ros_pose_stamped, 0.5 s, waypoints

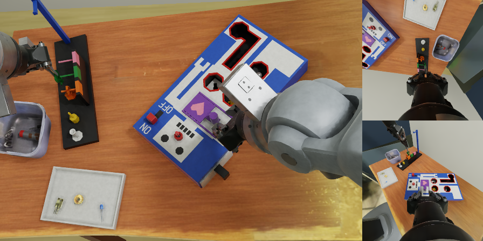R 455 -92 85, 36 44 -82, 78 -63 0, 29. L 552 227 109, 41 10 -91, -25 97 -1, 14. Camera 152 -199 850, 36 21 -91, 8 -98 -19
right_pose: {position: {x: 0.4547, y: -0.0917, z: 0.0846}, orientation: {x: -0.860, y: -0.413, z: -0.270, w: 0.128}}
right_gripper: {position: 0.0291}
left_pose: {position: {x: 0.5520, y: 0.2273, z: 0.1087}, orientation: {x: -0.122, y: 0.969, z: 0.024, w: 0.215}}
left_gripper: {position: 0.0139}

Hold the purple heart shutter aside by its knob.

right_pose: {position: {x: 0.4645, y: -0.0798, z: 0.0664}, orientation: {x: -0.861, y: -0.411, z: -0.270, w: 0.128}}
right_gripper: {position: 0.0300}
left_pose: {position: {x: 0.5541, y: 0.2201, z: 0.1092}, orientation: {x: -0.123, y: 0.968, z: 0.024, w: 0.215}}
left_gripper: {position: 0.0089}
